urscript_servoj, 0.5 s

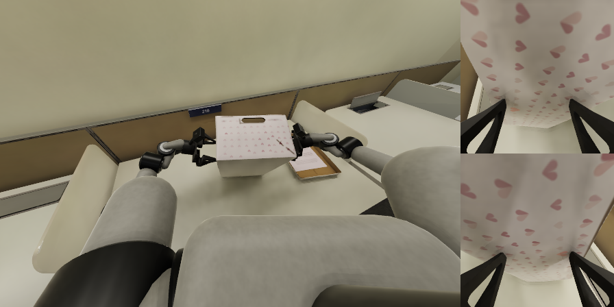R joints -13 67 -21 -108 33 -19 -66, 474 -143 248, 4 92 -39, 97 5 23, 85. L joints 17 39 17 -133 14 9 -80, 457 126 248, 19 -91 -38, -97 -10 -24, 84. Torso joints 650. Base. Camera 63 62 642, 69 0 -72, 0 -100 0
servoj([-0.2283, 1.1706, -0.3588, -1.8913, 0.5818, -0.3257, -1.1496]) # right
rq_move(15) # right
servoj([0.2904, 0.6769, 0.3037, -2.3185, 0.2436, 0.1490, -1.3942]) # left
rq_move(16) # left
set_torso([0.650])
set_base([0.000, 0.000, 0.0000])

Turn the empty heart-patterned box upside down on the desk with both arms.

servoj([-0.3507, 1.0560, -0.4202, -1.7789, 0.7608, 0.0264, -1.3158]) # right
rq_move(13) # right
servoj([0.0500, 0.7319, 0.1377, -2.0923, 0.4172, 0.4018, -1.4576]) # left
